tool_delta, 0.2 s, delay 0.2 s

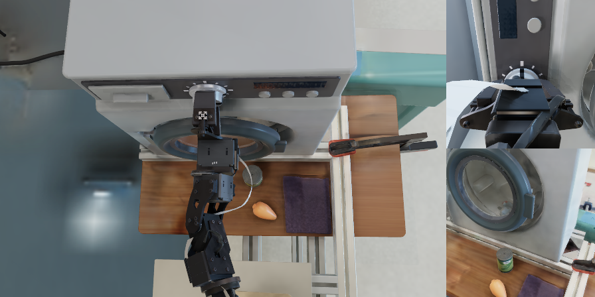R -74 508 174, 2 -1 100, -2 100 1, 46. Camera 927, -10 97 21, 99 10 0

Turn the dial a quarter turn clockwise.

R508510468502498487501
